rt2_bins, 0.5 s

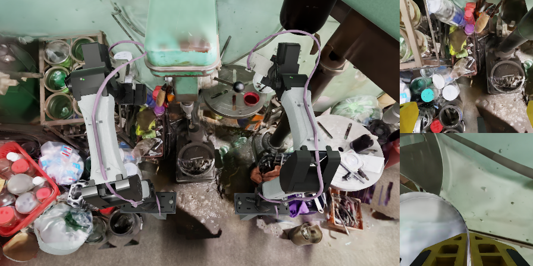R 436 -230 673, 81 -6 -58, 53 -35 77, 2. L 276 269 704, 51 2 -86, 1 -100 -2, 94. Camera -157 28 1288, 46 0 -89, 1 -100 1

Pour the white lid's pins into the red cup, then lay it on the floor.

0 128 129 128 126 127 131 255 128 128 128 128 128 128 0
